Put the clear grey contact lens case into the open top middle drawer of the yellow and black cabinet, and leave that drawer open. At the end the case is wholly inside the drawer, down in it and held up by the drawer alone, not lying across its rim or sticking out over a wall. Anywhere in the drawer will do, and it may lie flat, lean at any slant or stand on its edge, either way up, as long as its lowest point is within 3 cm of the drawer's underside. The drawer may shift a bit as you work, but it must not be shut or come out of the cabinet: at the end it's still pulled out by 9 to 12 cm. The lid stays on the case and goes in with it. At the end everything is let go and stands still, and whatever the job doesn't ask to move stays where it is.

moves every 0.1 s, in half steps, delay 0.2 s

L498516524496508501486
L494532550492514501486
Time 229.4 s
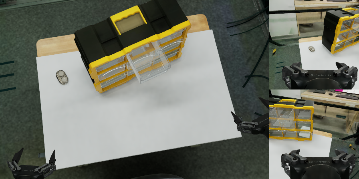C573 R591769323466556576589494545103e613733177 L426774286508559580600496493102e448724144

L485550579489520502490
L483562593485524504500e326512604
L478566600485528506500e318488623
L477570596483528505500
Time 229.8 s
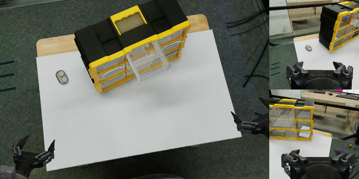C573 R591769323466556576589494545103e613733177 L425784304520566573597497477089e424728161

L477570596483526505500
L476568598485526508500e384460658
L474568597485526508500e408458659
L467574596484526510500
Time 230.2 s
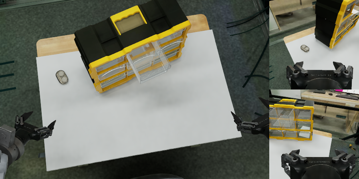C573 R591769323466556576589494545103e613733177 L423795322530572562591497459089e401727186

L468572596486526510500
L472570601486524510500
L476568601486524512500
L478568602488524512500
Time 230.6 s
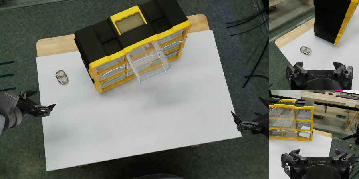C573 R591769323466556576589494545103e613733177 L419810344536581545579499439089e395728222

L479570592488524510500
L481572580488522510500
L485564554491514509500
L493554533493510507500
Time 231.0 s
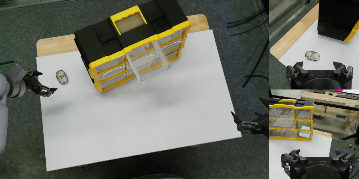C573 R591769323466556576589494545103e613733177 L418822361537586534567500426089e403732247

L489534508495504505500
L494512501
L492502499
L496500499
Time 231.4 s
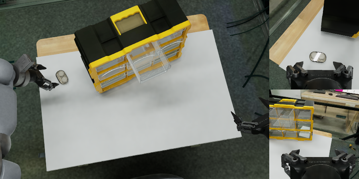C573 R591769323466556576589494545103e613733177 L418828365536588530564500423089e410732260

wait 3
L511524508
L522546516500498500500
L530558515
L520556513
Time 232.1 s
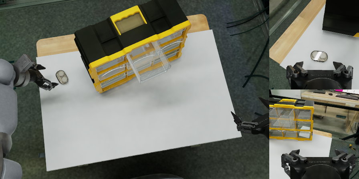C573 R591769323466556576589494545103e613733177 L420833367536588530564500423089e412733263

L509544509
L507534505
L501524504
L503518505
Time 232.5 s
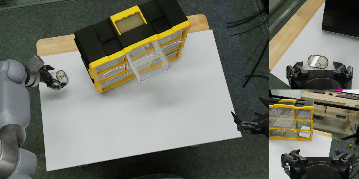C573 R591769323466556576589494545103e613733177 L424841370536588530564500424089e420734269

L500510500
L498506500
hold
hold
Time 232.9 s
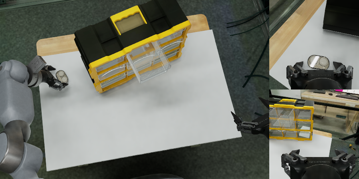C573 R591769323466556576589494545103e613733177 L424843370536588530565500424089e423734272

hold
hold
L502500500500500500467
L500500500500500500467
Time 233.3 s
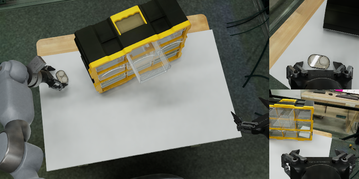C573 R591769323466556576589494545103e613733177 L424844370536588530565500424089e423734272

L500500500500500500475
L500500498500500500490
L500500498500500500490
L500500500500500500490
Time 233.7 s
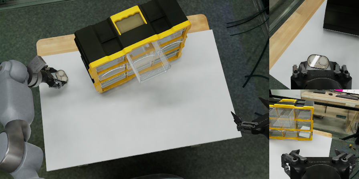C573 R591769323466556576589494545103e613733177 L424844370536588530565500424066e423734272

L502470490
L503440480
L522410461502490500490
L552396452502478500490
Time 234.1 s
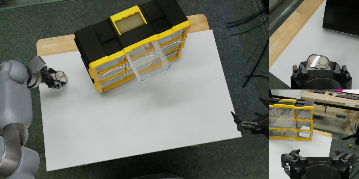C573 R591769323466556576589494545103e613733177 L422837366533589530568499427066e415735261

L573394439502474502490
L579388438502474502490
L583392436500474500490
L558404406491464505490e386234518
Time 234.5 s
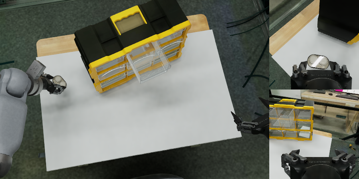C573 R591769323466556576589494545103e613733177 L432821358528589536579500438066e402730247

L552412364483450507490e412248508
L554412337477440506490e436282494
L562408328473436506490e459332489
L574404329471436505490e477376494
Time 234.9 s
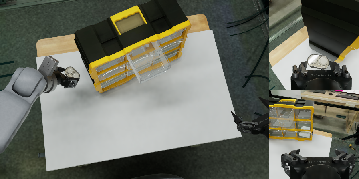C573 R591769323466556576589494545103e613733177 L445803358524587544586502449066e390706249

L593398349473442506490e495412517
L607390373477448506490e513434545
L620390410481456505490e532450578
L623394443485462504490e551460601
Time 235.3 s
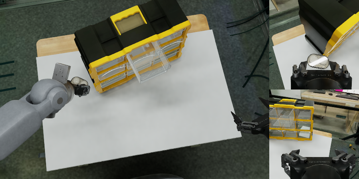C573 R591769323466556576589494545103e613733177 L456787341508591540598499482066e389690254

L620408487491468503490e571470615
L610424520496470499490
L603440541496468499490
L601446553496466499490
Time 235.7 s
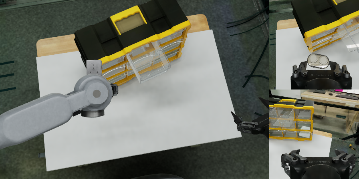C573 R591769323466556576589494545103e613733177 L480769335497595532600500509066e402683273

L599458562496466497490
L598466570496466497490
L592482573496468499490
L588490573496472497490
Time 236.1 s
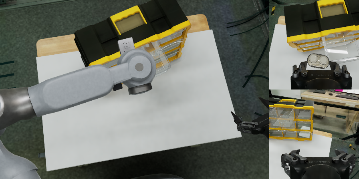C573 R591769323466556576589494545103e613733177 L504760348489596527594501534066e426680293

L560506558498484498490e580518533
L540518543500494498490
L517516519
L509504507
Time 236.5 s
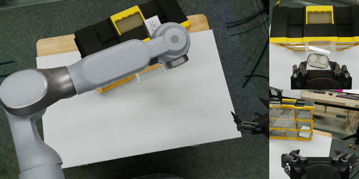C573 R591769323466556576589494545103e613733177 L515761357488596525590500543066e440681300

hold
hold
hold
hold
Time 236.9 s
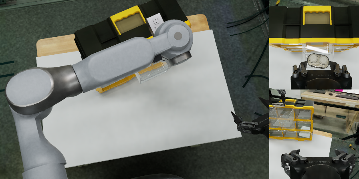C573 R591769323466556576589494545103e613733177 L516762358488596525590500543066e443683301

L502524498498500500490
L502546498
L498564498
L498564498e504556499
L500564498e505560497
L503562494
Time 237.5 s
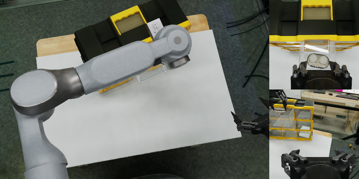C573 R591769323466556576589494545103e613733177 L516774358488596525590500543066e443689301

L502546500
L498538500
L498526500
L498522498
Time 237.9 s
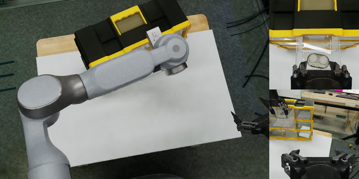C573 R591769323466556576589494545103e613733177 L516782358488596525590500543066e444696301

L500512500
L500506500e502512498
L500500500
hold
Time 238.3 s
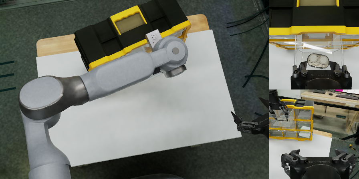C573 R591769323466556576589494545103e613733177 L516785358488596525590500543066e444697300

hold
hold
L498500500500498500514
hold
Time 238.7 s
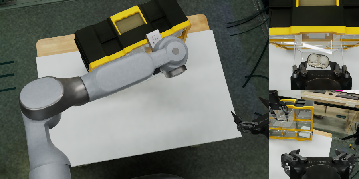C573 R591769323466556576589494545103e613733177 L516785358488596525590500543066e444698300

hold
L500500500500500500494
L500500500500500500494
L500500500500500500495
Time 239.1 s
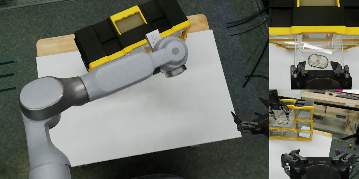C573 R591769323466556576589494545103e613733177 L516785358488596525590500544074e444698300

hold
hold
hold
hold
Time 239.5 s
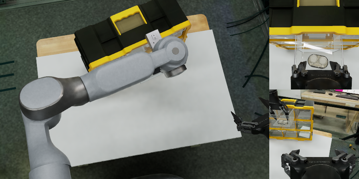C573 R591769323466556576589494545103e613733177 L516785358488596525590500544069e444697300

L500474500
L500448500
L504412501
L504394499
L510396489508500503500
L513408480515500506500
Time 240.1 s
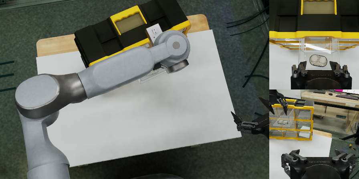C573 R591769323466556576589494545103e613733177 L516767357487596525589500545069e444688301

L521444457515502508533
L525466447513502508533
L516488462507504505524
L506494487504504503508
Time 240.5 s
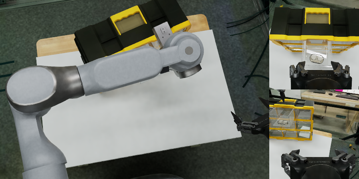C573 R591769323466556576589494545103e613733177 L520757351483593533589500546095e444676301

hold
hold
hold
hold
